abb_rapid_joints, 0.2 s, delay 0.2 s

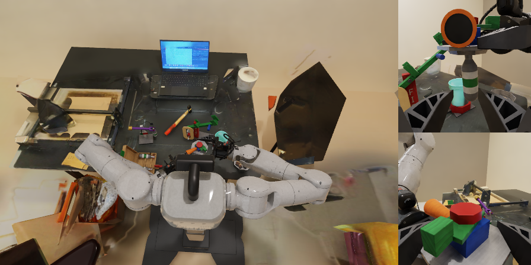R joints -46 -15 9 -124 56 -16 23, 295 -3 258, 19 98 -10, 98 -19 0, 84. L joints 7 -36 70 -131 -22 -41 61, 265 34 201, 66 -75 -5, -75 -66 -1, 42. Camera -198 -22 1261, 50 2 -86, 5 -100 1
T_ROB_R: MoveAbsJ [-45.8,-14.7,8.8,-124.4,56.1,-16.2,22.6], vmax, fine, tool0;
T_ROB_R: g_MoveTo 84.1;
T_ROB_L: MoveAbsJ [7.3,-36.1,69.6,-130.8,-21.9,-40.6,60.6], vmax, fine, tool0;
T_ROB_L: g_MoveTo 41.8;

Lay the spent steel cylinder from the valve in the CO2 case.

T_ROB_R: MoveAbsJ [-43.8,-15.0,6.8,-124.3,56.4,-16.6,22.4], vmax, fine, tool0;
T_ROB_R: g_MoveTo 43.4;
T_ROB_L: MoveAbsJ [8.4,-36.5,69.0,-130.8,-22.0,-40.8,60.7], vmax, fine, tool0;
T_ROB_L: g_MoveTo 42.2;
